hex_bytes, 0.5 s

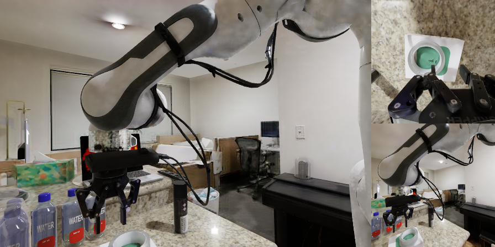R -178 222 421, 0 100 0, -79 0 -62, 53. Camera 377, 0 -2 100, 100 2 0

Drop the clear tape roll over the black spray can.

7FD7F192F8037FC7EF8D4
